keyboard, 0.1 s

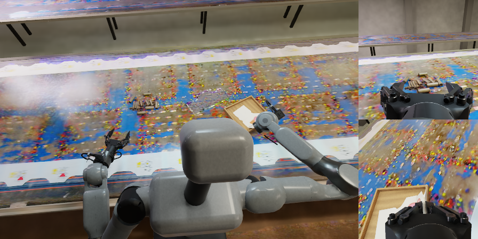R 504 1011 655, 40 73 55, 55 29 -79, 9. L -338 950 551, 17 25 95, 98 0 -18, 89. Camera 1164, -2 84 54, 100 2 0

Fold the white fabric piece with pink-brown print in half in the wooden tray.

R> a1 r1 w2 x9
